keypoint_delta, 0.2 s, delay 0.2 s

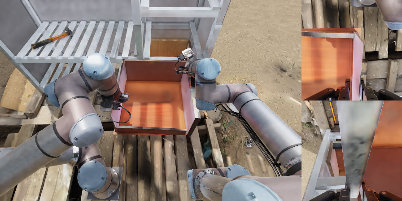R 185 603 623, -3 69 72, -100 -7 2, 20. L -177 595 407, -6 97 25, -100 -7 3, 20. Camera 1076, -2 82 57, 100 3 0

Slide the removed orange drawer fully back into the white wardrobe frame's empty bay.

R591403508481496503520499502 L590405510519500500480498501
